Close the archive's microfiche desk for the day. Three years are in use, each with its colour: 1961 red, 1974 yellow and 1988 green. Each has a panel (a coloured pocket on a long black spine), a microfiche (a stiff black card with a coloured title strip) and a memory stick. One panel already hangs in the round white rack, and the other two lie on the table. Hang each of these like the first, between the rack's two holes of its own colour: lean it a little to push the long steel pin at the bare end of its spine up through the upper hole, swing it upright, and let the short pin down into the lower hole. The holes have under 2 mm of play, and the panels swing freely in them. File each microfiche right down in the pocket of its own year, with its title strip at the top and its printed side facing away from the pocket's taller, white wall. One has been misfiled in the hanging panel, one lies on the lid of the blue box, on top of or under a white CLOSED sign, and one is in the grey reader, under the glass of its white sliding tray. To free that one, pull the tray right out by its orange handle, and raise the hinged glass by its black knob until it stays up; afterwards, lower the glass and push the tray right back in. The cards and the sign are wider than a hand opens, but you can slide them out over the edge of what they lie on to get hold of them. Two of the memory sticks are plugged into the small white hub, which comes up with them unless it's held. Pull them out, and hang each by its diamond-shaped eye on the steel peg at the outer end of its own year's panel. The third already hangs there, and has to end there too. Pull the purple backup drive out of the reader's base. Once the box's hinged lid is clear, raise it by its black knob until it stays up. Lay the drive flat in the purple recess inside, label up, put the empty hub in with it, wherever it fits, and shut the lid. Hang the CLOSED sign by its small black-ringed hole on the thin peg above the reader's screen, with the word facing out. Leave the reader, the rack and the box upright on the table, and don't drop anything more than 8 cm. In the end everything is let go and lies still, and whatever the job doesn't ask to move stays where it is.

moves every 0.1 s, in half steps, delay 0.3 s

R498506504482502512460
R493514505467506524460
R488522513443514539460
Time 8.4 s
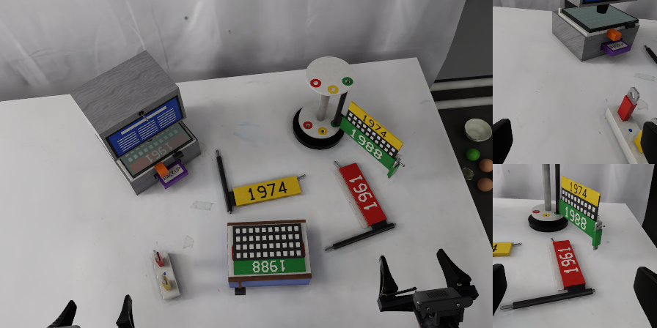C562 R571689305487521597599500513100 L428700286496540592599491508100

R484528516427520550469
R481534522419532553482
R479538524417538550494
R478544530418548542500
R478546532419552535500
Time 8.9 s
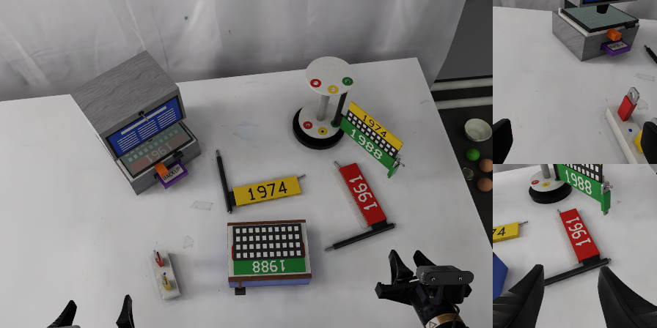C562 R569693307486548586597524502039 L428700286496540592599491508100

R476548535422558529500
R473550539425560523500
R469556541429564518500
R467560542432566512500
R467564540437566506500
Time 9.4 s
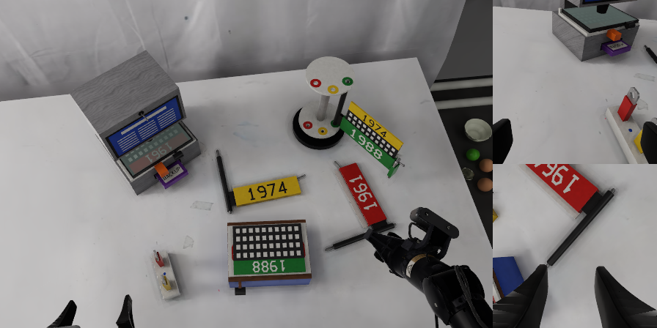C562 R564701314490586551579538452036 L428700286496540592599491508100

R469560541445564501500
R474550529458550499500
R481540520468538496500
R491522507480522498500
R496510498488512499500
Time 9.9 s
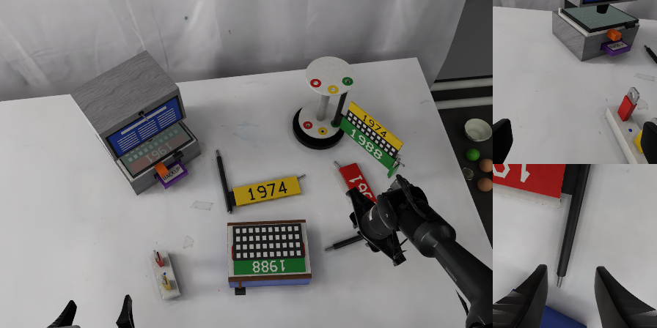C562 R557714325497599512546512412036 L428700286496540592599491508100

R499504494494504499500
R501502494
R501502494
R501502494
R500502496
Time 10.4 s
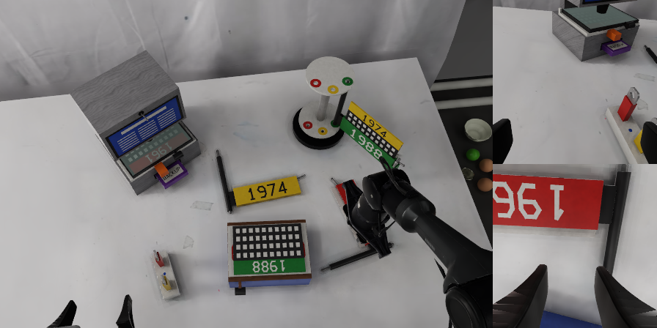C562 R555717327499600504535504406036 L428700286496540592599491508100

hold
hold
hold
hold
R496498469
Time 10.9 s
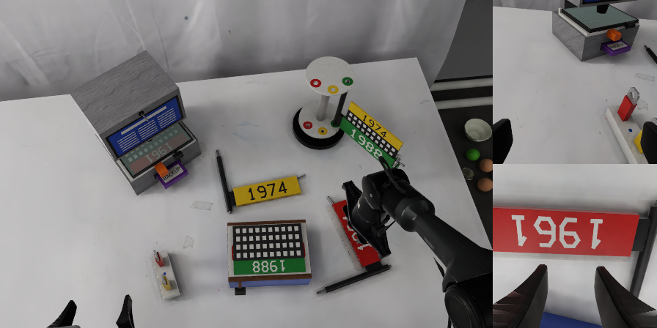C562 R555718327500600502535502406036 L428700286496540592599491508100

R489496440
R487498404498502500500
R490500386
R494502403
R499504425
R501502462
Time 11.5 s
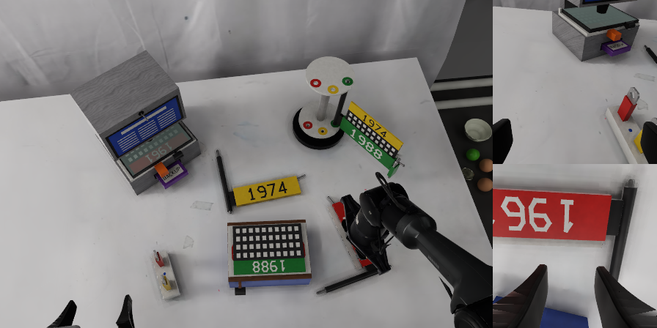C562 R554717316500600500535500406036 L428700286496540592599491508100

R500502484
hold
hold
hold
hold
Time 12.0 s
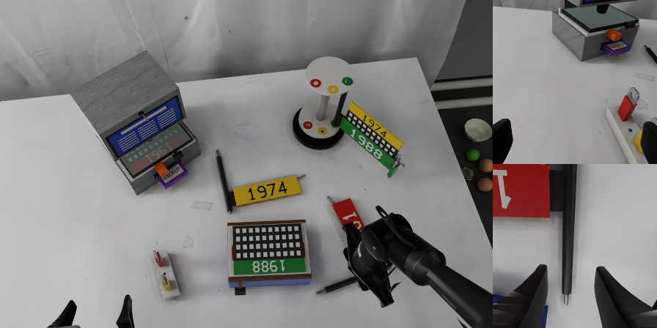C562 R553717304501600499534499406036 L428700286496540592599491508100

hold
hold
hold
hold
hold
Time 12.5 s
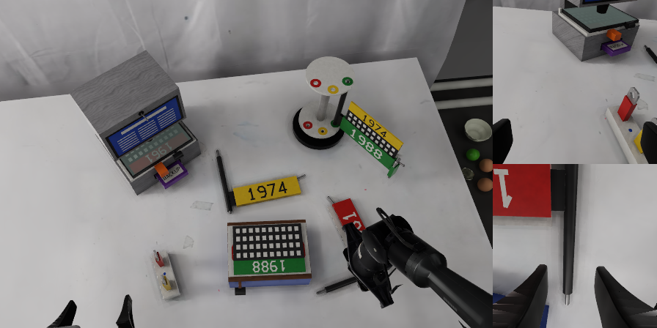C562 R553718304500600500534500406036 L428700286496540592599491508100

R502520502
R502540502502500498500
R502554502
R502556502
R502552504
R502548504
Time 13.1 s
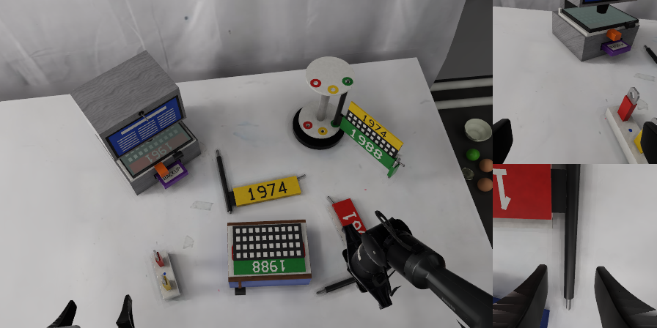C562 R553721304499600501533502406036 L428700286496540592599491508100

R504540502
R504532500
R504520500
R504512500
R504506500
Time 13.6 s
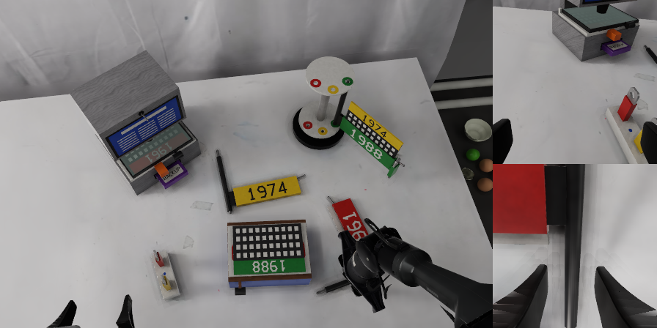C562 R553730304499600502533502406036 L428700286496540592599491508100

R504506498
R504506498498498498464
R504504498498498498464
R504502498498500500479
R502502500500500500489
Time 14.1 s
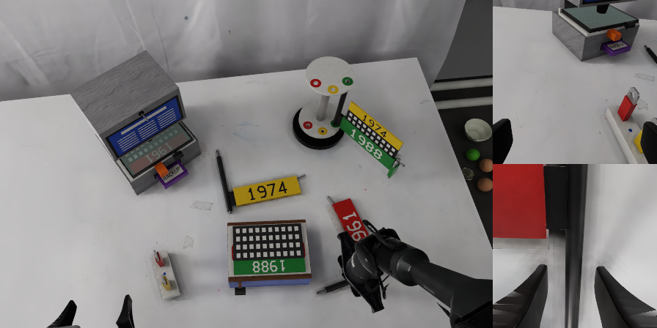C562 R553732304500600502533502406028 L428700286496540592599491508100

R502502498500500500489
R502502498500500500489
R502502500
R502502498
R502502498
hold
R502474500 L501484510502508516460
R502446502500496500490 L503468523502514531460
R499428526510478503490 L511446542506528553460
R494418550519458506490 L519424557512536568473
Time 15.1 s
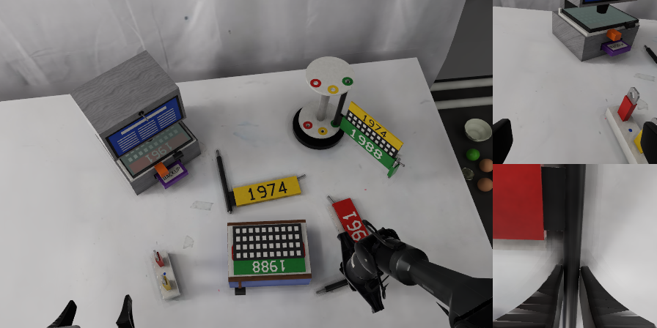C562 R553732304500600502533502406012 L428700286496540592599491508093

R487414573533446510490 L531418564515542572486
R484410585539440513490 L538422567518544571500
R481402592545442513490 L552426573519548575500
R477396594549444514490 L563426578521552577500
R475388594553446512490 L571430577523554573500
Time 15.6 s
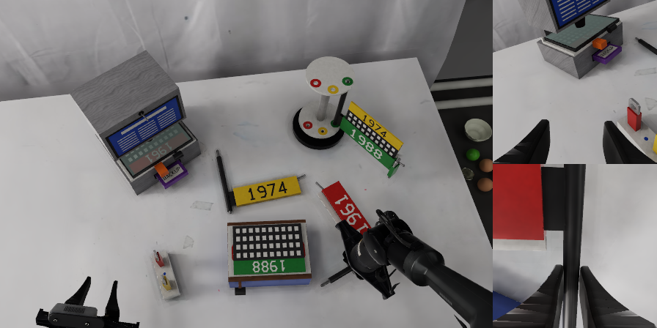C562 R553720311496599511553512416012 L431691295501537593595528487041

R474382596557448511490 L576436574524552567500
R478376596562450507490 L580442570525552561500
R481370594564452504490 L586444569527552560500
R485372587563456500490 L592446570529554558500
R490372579563460496490 L597448568530556554500
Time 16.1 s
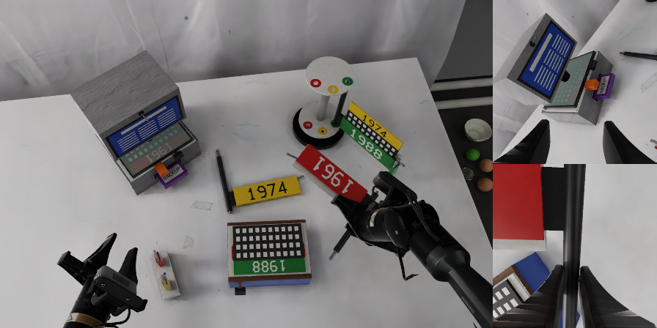C562 R550704327481592534579535450012 L443679309517531594560572466041

R492392564553470496490 L599450566532556552500
R494408550543480497490 L601452565534556550500
R496432532528490501490 L601460563535556547500
R498448520520496504490 L603458561537556545500
R496456514513500506490 L604462557539558543500
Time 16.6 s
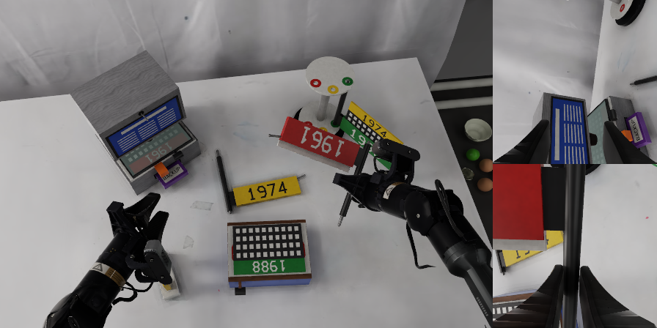C562 R549687341470578555590543488012 L460670324540526588513594467041

R496458514513502506490 L606464555543558542500
R496458514513502506490 L605464551546558536500
R497458512511502505490 L603464549548558534500
R497466510509502505490 L601462547553558531500
R497478506505502505490 L599462544555558529500
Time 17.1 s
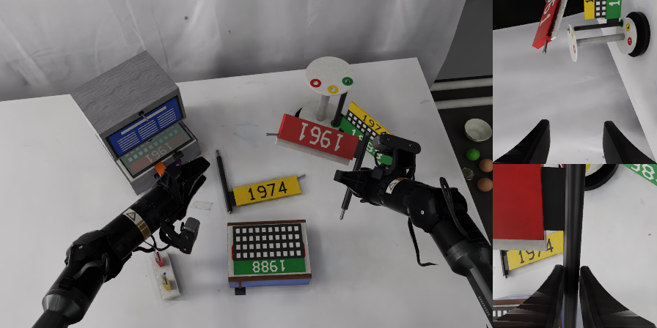C562 R548684343469575558590542494012 L480663337565521573474597495041

R500492504 L594468540554556523500
L588474535552552520500
L570482525543542513500
L554488517533532510500
L532494506520518504500
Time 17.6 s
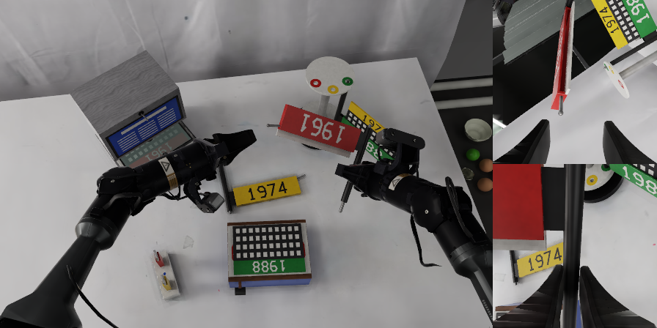C562 R548679344467572562589545495012 L499656349586514549463583542041

L518496500510510501500
L508496497
L506496499
L506496499
L506498499
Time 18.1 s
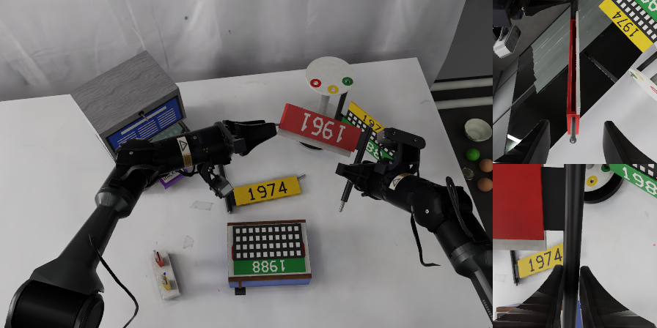C562 R548679344467571562589545495012 L507655352592511536467572561041

L504498498
L504498500
hold
hold
hold
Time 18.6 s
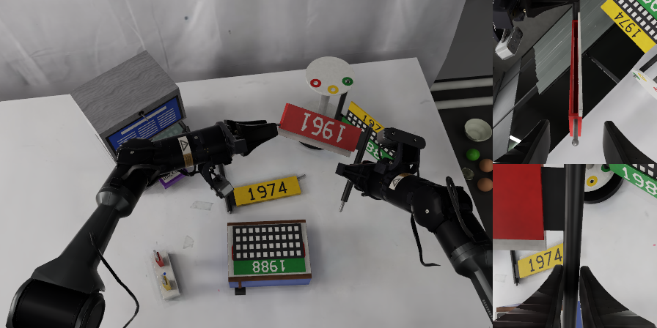C562 R548679344467571562589545495012 L507655352593511535468572562041

hold
L517500506496500500500
L533502512
L542504517494498499500
L542506521
L538508523
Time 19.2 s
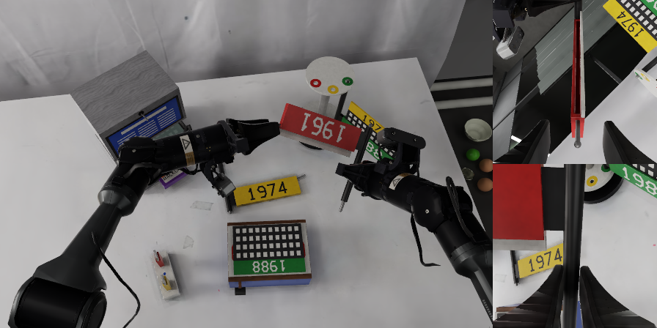C562 R548679344467571562589545495012 L509654352593510534469572562041

L534508520
L526506517
L518504514
L508504513
L501502510
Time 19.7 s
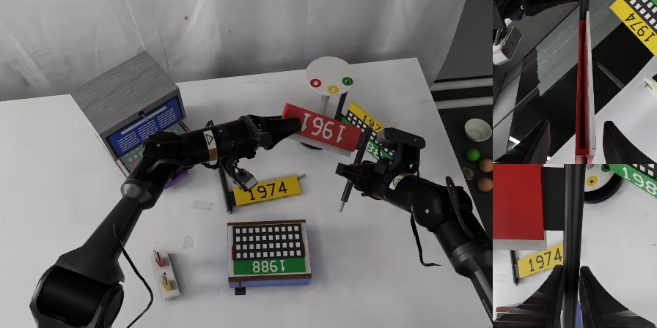C562 R548679344467572562589545495012 L518655355594510534470573561041

L497502510
L497502508
L497502508500498502460
L495504507500498502460
L495502505500498502474
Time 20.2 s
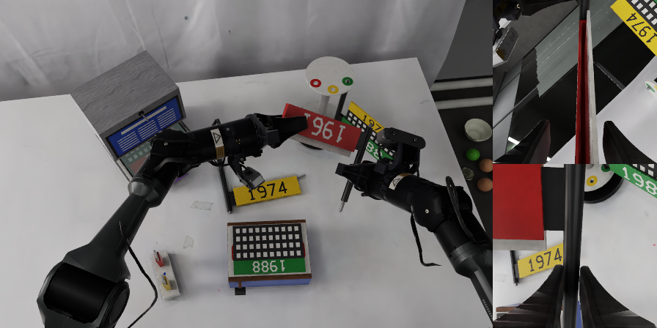C562 R548679344467572562589545495012 L520655356594511534470574561041

L498498500500500500489
L500498500500500500489
L500498500500500500489
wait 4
R500500498500500498523
R500500498500500498523
R500500498500500500517
hold
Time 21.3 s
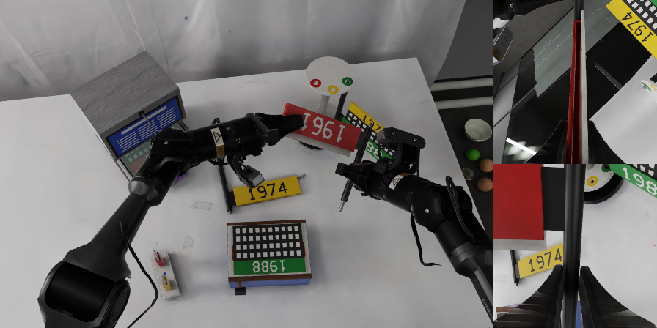C562 R548679344467571562589545495014 L520656356593512535468573561011

hold
hold
hold
hold
hold
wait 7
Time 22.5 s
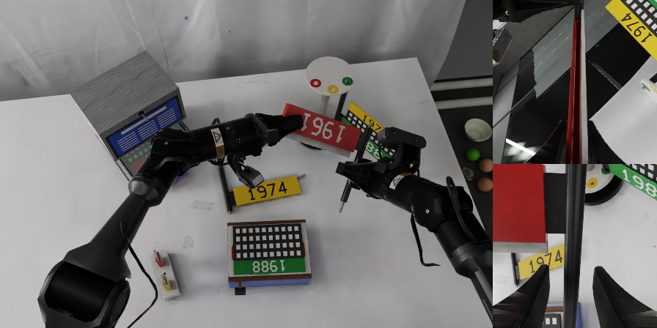C562 R548679344467571562589545495033 L520656356593512535468573561011

hold
R508484483
R516464466
R528448455504500497500
R534440454509502495500
R550440456528504485500 L505512507482490496490
R564444457543504475500 L512524514466482494490
R574450457559504465500 L520544521443468487490
R579452459568504456500 L521560527428458481490
